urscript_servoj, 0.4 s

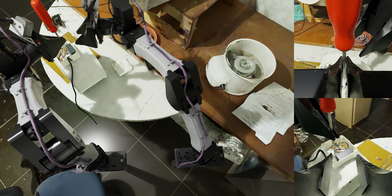R joints 34 132 120 12 -59 1, 425 251 287, -5 100 0, 100 5 -1, 45. L joints 37 88 65 19 75 2, 400 307 301, 79 -61 -2, -61 -79 3, 5. Camera -44 24 798, 38 -2 -92, -5 -100 0
servoj([0.5875, 2.3033, 2.0888, 0.2156, -1.0236, 0.0151]) # right
rq_move(124) # right
servoj([0.6449, 1.5375, 1.1383, 0.3357, 1.3035, 0.0306]) # left
rq_move(239) # left

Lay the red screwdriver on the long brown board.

servoj([0.6238, 2.3665, 2.1197, 0.2370, -1.0664, 0.0143]) # right
rq_move(122) # right
servoj([0.6483, 1.5541, 1.1587, 0.3281, 1.3371, 0.0445]) # left
rq_move(255) # left
